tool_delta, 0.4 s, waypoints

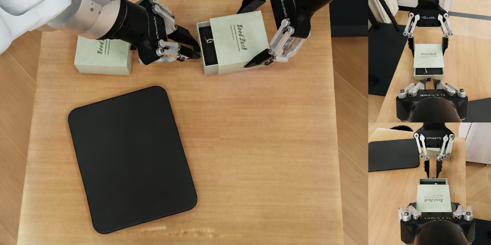R 62 670 323, -56 82 -9, -16 0 99, 78. L -12 670 310, 58 81 9, 15 0 -99, 20. Camera 1160, -4 96 28, 100 4 0

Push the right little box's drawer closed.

R500500500500500500493 L516500510500500500501
